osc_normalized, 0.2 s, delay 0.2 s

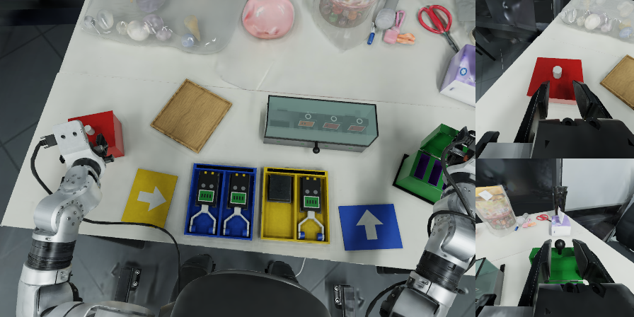R 403 -389 152, 92 -35 -16, -35 -94 -1, 31. L 309 363 86, 75 39 -54, 45 -89 -3, 35. Camera 94 17 692, 34 5 -94, 15 -99 0

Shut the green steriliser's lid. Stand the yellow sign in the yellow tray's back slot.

[0.000, 0.000, 0.002, 0.000, 0.000, 0.000, 0.26, -0.066, -0.114, -0.027, 0.002, 0.054, -0.121, 0.15]
